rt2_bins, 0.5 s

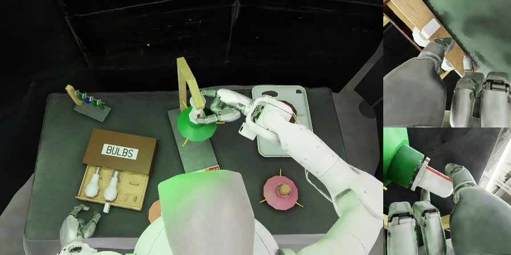R 460 3 326, -28 91 -31, -95 -22 20, 45, tips -52 -67 200, -49 -122 200, -26 -78 97, -6 -80 91, 13 -86 81. L 232 381 23, 60 -38 -71, 36 92 -18, 28, tips -45 78 195, -45 115 195, -25 79 97, -4 81 92, 15 86 82. Camera 48 38 1169, 40 -2 -92, -3 -100 0

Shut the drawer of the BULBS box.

0 128 128 128 128 128 128 127 128 128 128 128 128 128 128 128 128 128 128 128 128 128 128 181 115 129 128 128 128 176 128 128 128 128 128 128 128 128 128 128 128 128 128 128 128
